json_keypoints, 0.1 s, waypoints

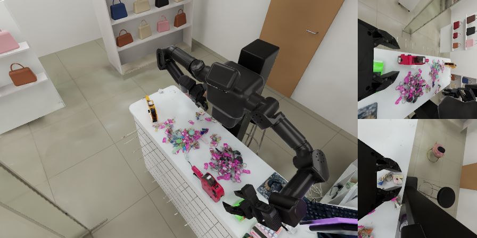R -75 -225 59, -38 -3 -92, -9 100 0, 53. L 361 342 137, -6 -70 -71, -100 8 0, 79. Camera 808 438 1177, -46 -47 -75, -73 69 0
{"right": {"points": [-29.5, -221.4, 169.3, -72.3, -261.1, 58.4, -78.6, -188.8, 58.7]}, "left": {"points": [368.1, 426.5, 222.2, 311.3, 346.3, 137.3, 410.1, 337.9, 137.0]}}

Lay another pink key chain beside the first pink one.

{"right": {"points": [-19.0, -220.0, 171.1, -60.5, -263.6, 59.8, -67.6, -184.2, 60.0]}, "left": {"points": [368.2, 426.6, 221.9, 310.7, 346.6, 137.2, 410.4, 337.6, 137.0]}}
